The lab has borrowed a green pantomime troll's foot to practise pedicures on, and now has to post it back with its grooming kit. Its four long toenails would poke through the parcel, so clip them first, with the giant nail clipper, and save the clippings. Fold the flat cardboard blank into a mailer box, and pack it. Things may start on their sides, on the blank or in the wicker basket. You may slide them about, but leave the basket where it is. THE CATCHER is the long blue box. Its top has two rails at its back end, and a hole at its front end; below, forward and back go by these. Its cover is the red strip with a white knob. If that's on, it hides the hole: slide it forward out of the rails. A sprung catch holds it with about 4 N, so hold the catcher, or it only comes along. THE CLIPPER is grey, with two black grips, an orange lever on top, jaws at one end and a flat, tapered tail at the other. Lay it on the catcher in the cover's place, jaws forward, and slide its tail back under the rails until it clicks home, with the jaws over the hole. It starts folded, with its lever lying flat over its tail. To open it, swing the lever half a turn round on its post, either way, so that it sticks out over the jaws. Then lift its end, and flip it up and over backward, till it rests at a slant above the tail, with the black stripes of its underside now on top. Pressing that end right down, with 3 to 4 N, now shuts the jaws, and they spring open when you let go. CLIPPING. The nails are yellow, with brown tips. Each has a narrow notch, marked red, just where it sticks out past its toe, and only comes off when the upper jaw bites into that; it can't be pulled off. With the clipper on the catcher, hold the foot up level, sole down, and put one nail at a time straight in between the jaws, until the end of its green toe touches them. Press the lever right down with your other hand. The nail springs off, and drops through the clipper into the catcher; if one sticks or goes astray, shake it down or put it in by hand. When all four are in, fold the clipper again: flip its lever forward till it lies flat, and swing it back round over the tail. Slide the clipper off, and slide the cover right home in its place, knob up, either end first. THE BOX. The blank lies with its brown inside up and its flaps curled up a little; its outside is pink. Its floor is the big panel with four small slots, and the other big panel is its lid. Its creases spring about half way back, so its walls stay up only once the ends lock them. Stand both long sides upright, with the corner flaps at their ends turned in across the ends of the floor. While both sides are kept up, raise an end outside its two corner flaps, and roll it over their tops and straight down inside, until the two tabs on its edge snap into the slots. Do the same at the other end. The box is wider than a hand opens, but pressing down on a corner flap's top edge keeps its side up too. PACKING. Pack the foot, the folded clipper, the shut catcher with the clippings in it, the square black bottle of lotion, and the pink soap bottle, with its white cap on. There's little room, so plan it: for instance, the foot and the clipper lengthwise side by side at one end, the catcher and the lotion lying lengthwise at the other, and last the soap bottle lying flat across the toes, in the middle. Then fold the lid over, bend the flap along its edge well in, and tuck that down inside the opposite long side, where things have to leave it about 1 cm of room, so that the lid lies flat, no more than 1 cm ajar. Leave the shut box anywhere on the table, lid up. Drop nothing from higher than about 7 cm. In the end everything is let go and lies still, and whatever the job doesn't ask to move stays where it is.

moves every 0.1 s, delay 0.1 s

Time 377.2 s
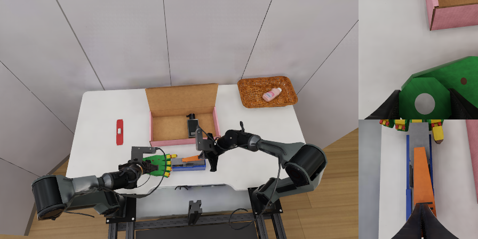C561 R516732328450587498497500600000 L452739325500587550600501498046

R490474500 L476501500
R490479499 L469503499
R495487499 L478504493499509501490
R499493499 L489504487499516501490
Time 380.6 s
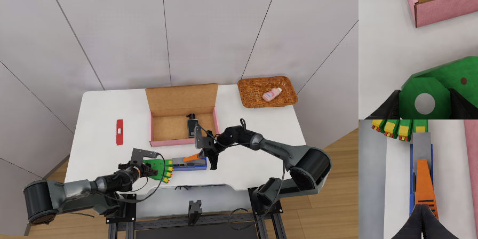C561 R516727327452587497496501600000 L453739323509586550598500481046

R505526503
R504528502
R503528502
R502527502
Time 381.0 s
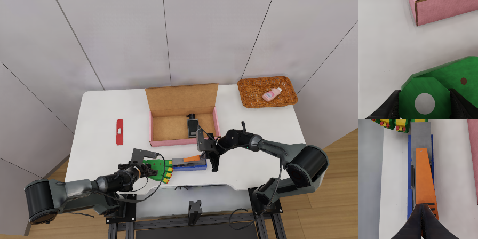C561 R517734328450587498496500600000 L453739322508587549598501481046

R503521501
R503515500
R505515499498501497500
R506515499498501497500
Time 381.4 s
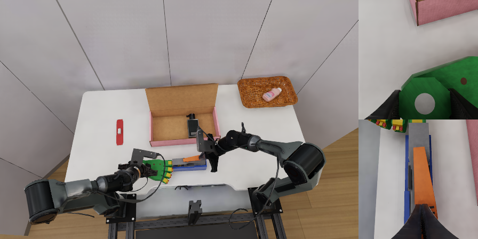C561 R517736328448585499496498600000 L453740322508587549598502481046

R506515499498501497500
R506515499498501497500
R505508499498501496500
R504502499498501496500
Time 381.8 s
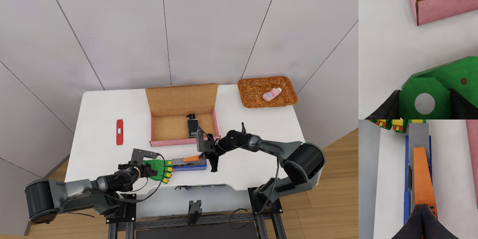C561 R517736328448585499495498600000 L453740322508587549598501481046

R503491500497501497500
R501480501
R494472501 L493499500
R490470503 L488500500
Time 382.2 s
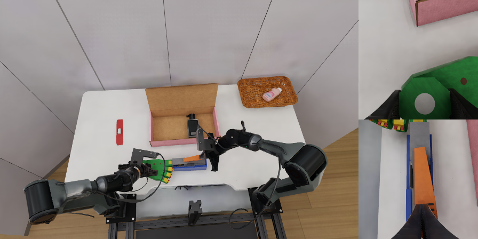C561 R517732328450587498496500600000 L453739323509586549598500482046

R491478502 L487501499
R492485501 L482504497
R493490500 L479506496498499503490
R493491500 L479507495498500503490
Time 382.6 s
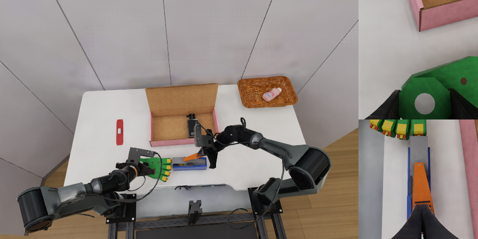C561 R515726329450587498497501600000 L451737324511585551598498482046

R493492501 L480508494497500504490
R493492502 L484508494497500503490
R495494502 L486508494497501503490
R496496502 L486508494497501503490
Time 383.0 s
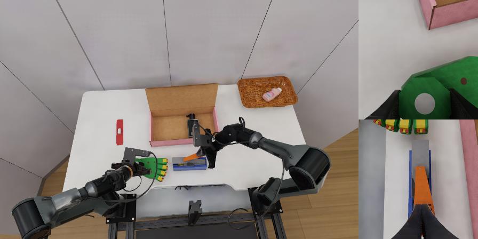C561 R514724328451587497497501600000 L446737324510585551598499482046

R497496502 L486507494497501503490
R497496502 L487508493497501503490
R497496502 L490508493497501502490
R497497502 L493508493497500502490
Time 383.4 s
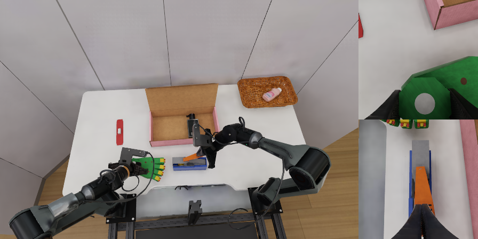C561 R514724328451587497497501600000 L443737324510585552598499482046

R496497502 L495507494497501502490
R497497502 L496507494497500502490
R497497502 L496507494497501502490
R498498502 L496507494498500502490
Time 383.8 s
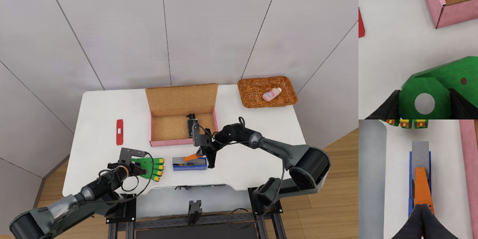C561 R513724328451587497496501600000 L443737324510585552598499482046

R498498501 L496507494497500502490
R498498501 L496507494497500501490
R498498501 L495507494497501502490
R498498501 L496507494498501502490
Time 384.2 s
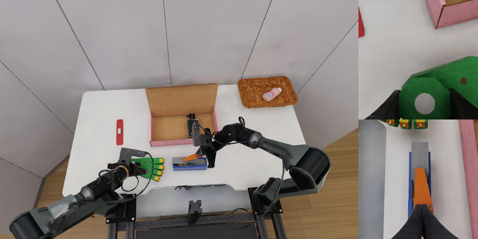C561 R513724328451587498497501600000 L443737324510585552598499482046

R498498501 L497508494497500502490
R498499501 L497508494497500502490
L496507494498501503490
L496507494498501503490
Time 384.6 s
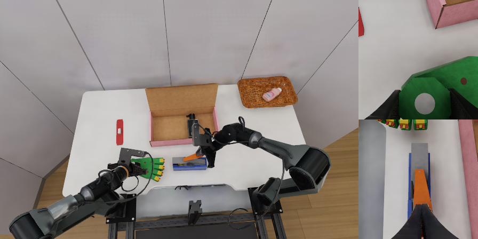C561 R513723329451587498496501600000 L443737323511585552598498483046

L495508495497501503490
L494508495497500503490
L494508494497501503490
L495508494497501503490
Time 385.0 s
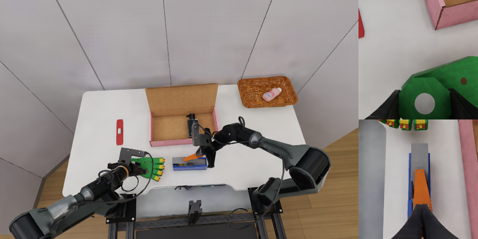C561 R513723329451587498496501600000 L443737324511585552598498482046

L496508493497500503490
L496508493497500502490
L495508494497500502490
L493508494497501504490
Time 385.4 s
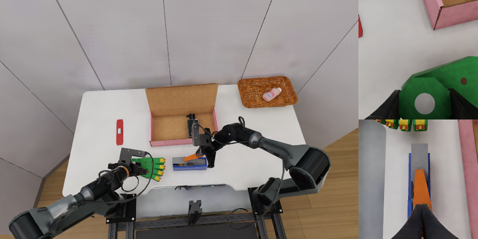C561 R513723329451587498496500600000 L443737324512585552598497482046

L494508494497501503490
L495508494497500503490
L495508494497500503490
L495508493496499502490
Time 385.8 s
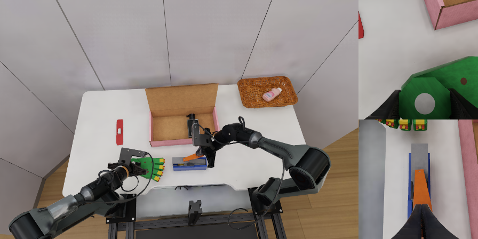C561 R513723329451587498496500600000 L443737324511585552598498482046

L495508494497500503490
L495508494497501503490
R508498501497500501500 L491501494497500503490
R517496502494500503500 L487493494497501503490
R526493503491499505500 L490483502496500503490
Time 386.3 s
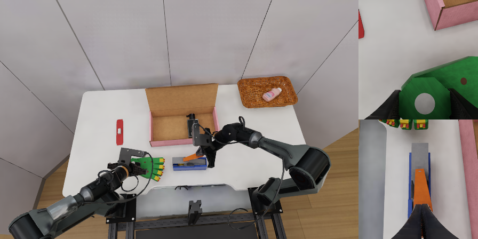C561 R514723329451587496496502600000 L442736324511584553598498482046

R532490504489499508500 L497476510496500503490
R525490501492499507500 L501482509496500503490
R517497499494499508500 L507487514496500503490
R512504499496499508500 L511491519495499503490
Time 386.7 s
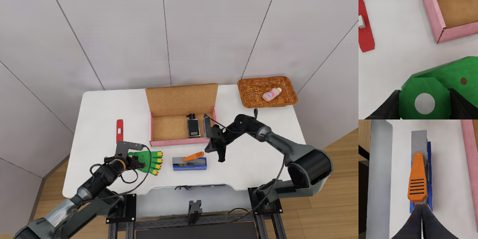C561 R523721331446583487496513599000 L442727328510584553599499483046

R511510498496499509500 L514490525495498502490
R509515497496499509500 L516490529496498502490
R507518496496499509500 L518492531497498502490
R506518496497500509500 L518494532497498501490
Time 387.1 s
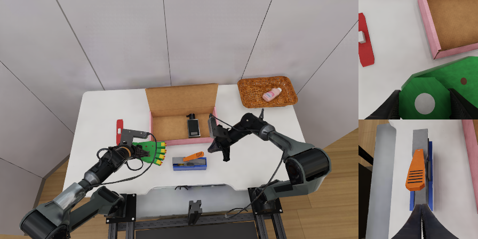C561 R526724332439578484494516599000 L447721338508585551599500486046

R499515496498500507500 L518497533497498501490
R492512496498500504500 L519500535497498502490
R488510498 L519500535498498501490
R487510499 L519504536498498501490
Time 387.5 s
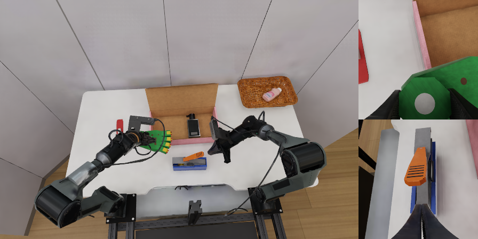C561 R525729331434573481492518598000 L453719350506587550599500489046

R486510498 L518506536
R485510498 L518508536498498501490
R486504498 L518511536498498501490
R486498498 L518514536498498501490
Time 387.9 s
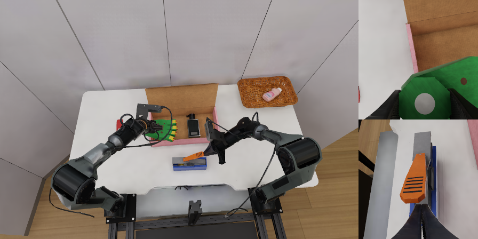C561 R520731331434573481492518598000 L459719363504587550600500491046

R486494498 L517516535498498502490
R483485500 L516518535498498502490
R480478501 L515520534
R483478502 L511518526
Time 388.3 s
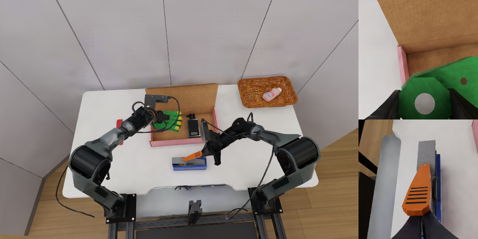C561 R515729329435573480492520598000 L465723377502587549600501494046

R479479500 L509517520498499501490
R473479499 L508516518
R466481498 L505513511
R462485499 L501510504
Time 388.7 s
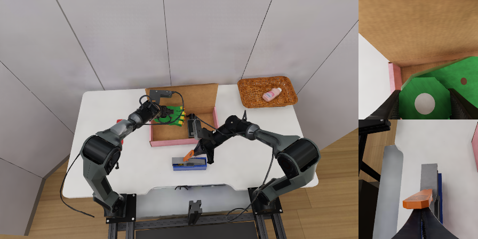C561 R507722328434573480492520598000 L468727385502587549600501496046

R461496500 L499507500
R460504500 L499506499
R462513501 L499506498
R464518501 L499506498
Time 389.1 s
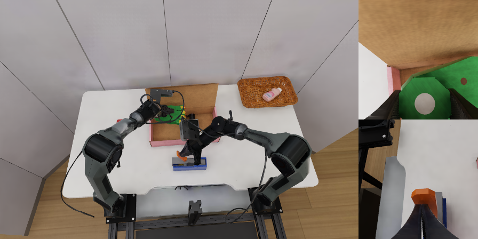C561 R494721326435573479491519598000 L469727386501587549600501496046

R469522502 L499506498
R474522502501503500500 L499507498
R483515503 L499507498
R488513504503502499500 L499506498
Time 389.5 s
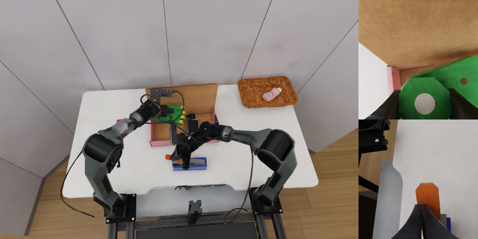C561 R484728325436574480492520598000 L469727386501587549600501496046

R491513504503501499500 L499506498
R492513503502501498500 L499506498
R494511503 L499506498
R495509504 L499506498
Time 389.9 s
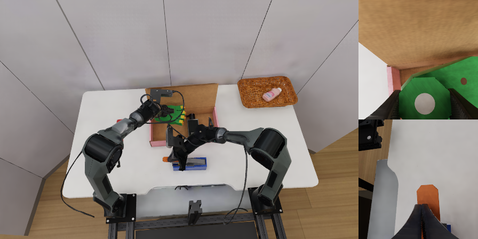C561 R482733325437576481493519598000 L469727386501587549600501496046

R496508504502501499500 L499506498
R495508504 L499504498
R495507503502501499500 L499503498
R496508503502501499500 L499502498
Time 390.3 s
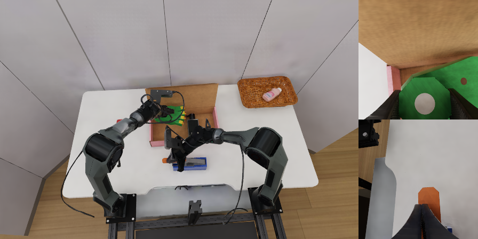C561 R480736325439577480493519598000 L469728386501588548600501496046

R497505504 L499502498
R498502504 L499502498
R499501504 L499502498
R500501503 L500502498
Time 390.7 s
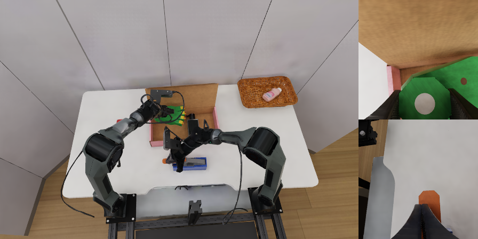C561 R480737325439577481493519598000 L469728386501588548600501496046

R500501503 L500502498
R500501503 L500502498
R500501503 L499502499
R500501503 L499502499
R500501503 L499502498
R500501502 L500502498
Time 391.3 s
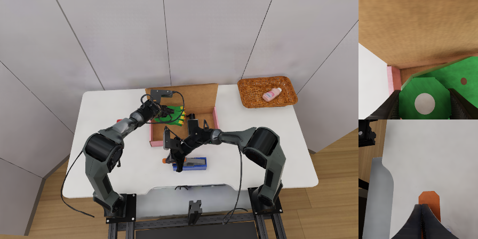C561 R479737325439577482493518598000 L468728386501588548600502495046

L500502498
L500502498
L500502498
L499502499
L499502499
L499502499
L500502499
L500502498
L500502498
L499502499
L499502499
L500502499
L500502499
L500501499
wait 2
R505492501 L500504500
R509484502 L502508500499499500490
R519474503502501499514 L502512501
R526465503503500498506 L502515501
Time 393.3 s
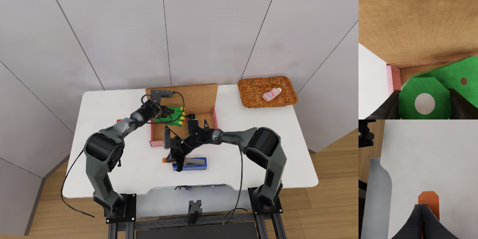C561 R480736326439577483494517598002 L468730385501588547600502496046

R523471502 L502511501
R530483499506501496500 L501517501
R538493497511502493507 L501522500
R535497498511503493507 L501521500
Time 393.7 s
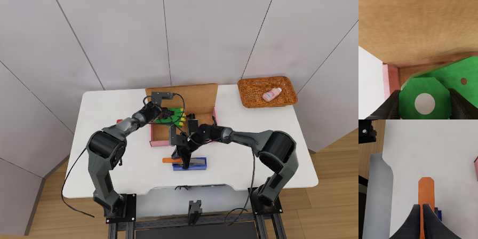C561 R488729327441580488495512599004 L469735386500588547600501497046

R536499502514504493513 L501524500
R538500500516504493510 L501526500
R533499500515503494505 L501522500
R532500501516503494509 L501521500
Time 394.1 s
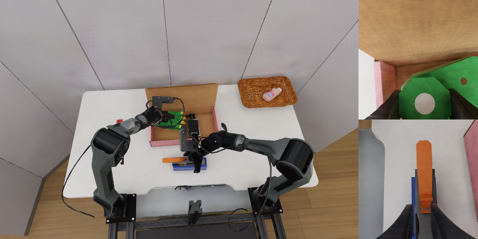C561 R501730326448586501499498600018 L468743386500588547600502497046

R533501502518502493508 L501520501
R532503503521500496513 L501518503
R529505504524496499510 L501516503
R523507504523492505516 L500510502
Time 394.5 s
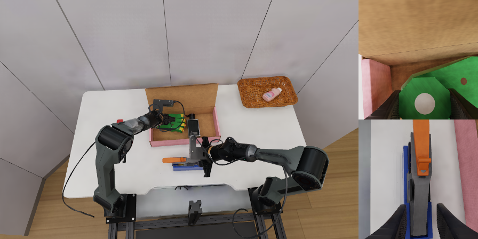C561 R512732326455587519498478598033 L469749386500588547600502496046

R519508504522490509512 L500505501
R513505509517492511518
R509505505508493512513
R508508503502491515506
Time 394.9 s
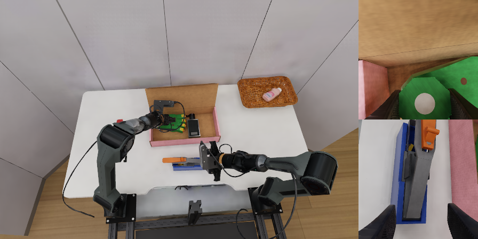C561 R520737327447579531492458591055 L469751387501588548600501496046

R509513498492492518509
R508517491484492519509
R504513490479495518511
R503509494479498516507
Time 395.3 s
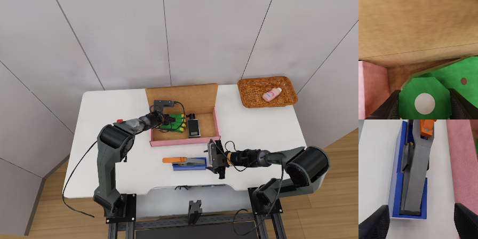C561 R523742328433571522493464593068 L469751387501588548600501496046

R502509496478499515510
R501508500479500515507
R498510502482500514505
R496513503485500513500
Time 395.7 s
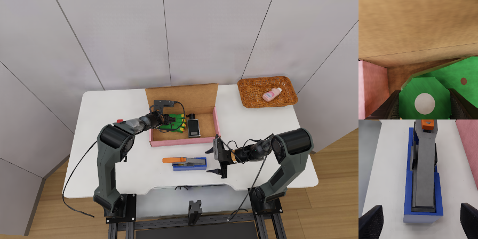C561 R524747327423563505497489599080 L469751387501588548600501496046

R493515504491499509500
R492514504497499505500
R492511505
R494509506
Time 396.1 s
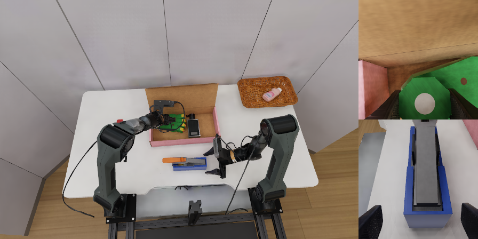C561 R523753327418557497497501600081 L469751387501588548600501496046

R495504506
R495502505
R494503504
R493504504
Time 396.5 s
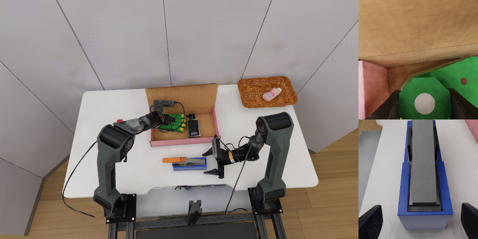C561 R522755327418557497498501600081 L469751387501588548600501496046

R492504504
R492504504
R494501504
R497499504
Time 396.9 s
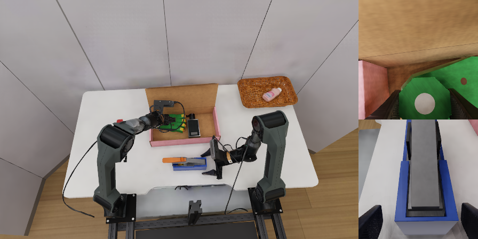C561 R520758327418558497498501600081 L469751387501588548600501496046

R498498504
R498497503
R498497503
R498497503
R498497504
R498497503
R498497503
R498497503
R498497503
R498497503
R498498503
